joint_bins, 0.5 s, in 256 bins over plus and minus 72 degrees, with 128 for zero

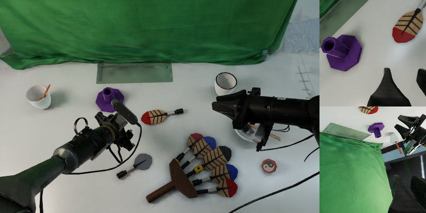R joints -7 85 -64 63 59 102, 349 -146 269, 40 80 -45, -80 55 25, 19. L joints -28 98 -52 21 8 1, 383 113 75, 57 -24 -79, -65 -72 -25, 41. Camera 12 15 824, 51 -2 -86, -1 -100 2

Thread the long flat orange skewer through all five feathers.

128 128 128 128 128 128 50 168 129 138 144 89 137 106
